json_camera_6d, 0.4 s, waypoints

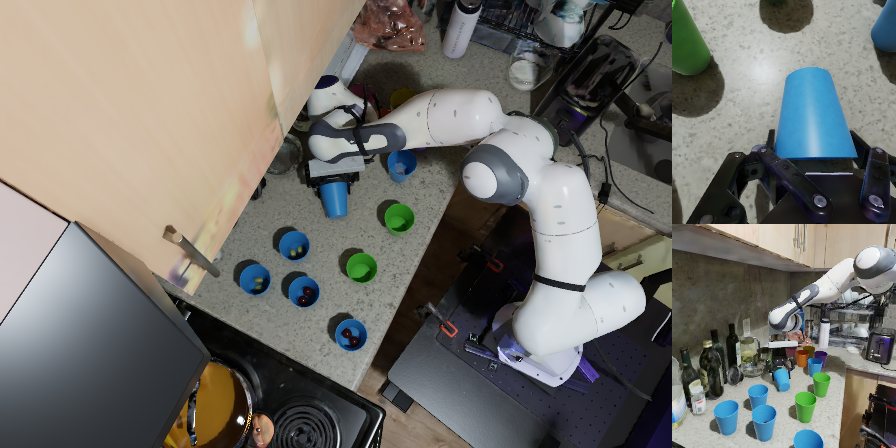R -5 -83 1480, 7 71 70, -99 13 -4, 77. Camera 1424, 0 -28 -96
{"arm": {"position": [-0.005, -0.083, 1.480], "rotation": [0.118, 0.692, -0.713, -0.991, 0.132, -0.036], "gripper": 0.077}}

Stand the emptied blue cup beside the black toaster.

{"arm": {"position": [-0.004, -0.093, 1.447], "rotation": [0.123, 0.825, -0.551, -0.992, 0.125, -0.035], "gripper": 0.038}}
